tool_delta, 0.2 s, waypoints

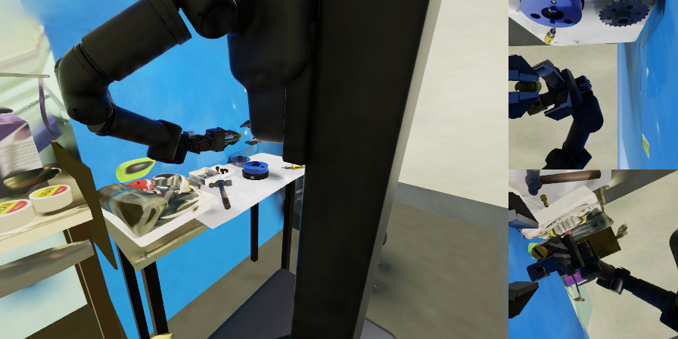R -35 195 957, -69 0 -73, -29 -91 28, 61. L -78 198 911, 69 3 73, 2 -100 2, 13. Camera 393, 0 35 94, 100 0 0

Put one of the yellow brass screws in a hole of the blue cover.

R501500501500500500501 L501501500497500500487
